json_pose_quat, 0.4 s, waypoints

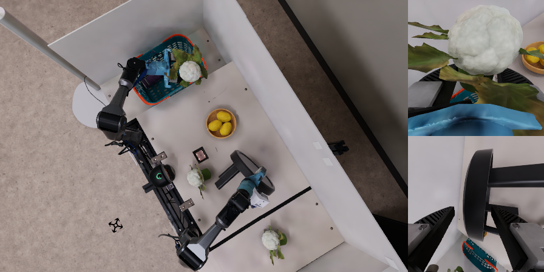R 390 -170 379, 52 11 -85, -82 -22 -53, 80. L 382 388 378, 83 -36 -43, -51 -81 -30, 58. Camera 226 -17 1597, 6 9 -99, 86 -51 0
{"right": {"position": [0.390, -0.170, 0.379], "rotation": [0.209, -0.760, 0.589, -0.180], "gripper": 0.080}, "left": {"position": [0.382, 0.388, 0.378], "rotation": [0.020, 0.788, -0.309, 0.532], "gripper": 0.058}}

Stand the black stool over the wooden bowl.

{"right": {"position": [0.408, -0.167, 0.350], "rotation": [0.212, -0.761, 0.585, -0.184]}, "left": {"gripper": 0.018}}
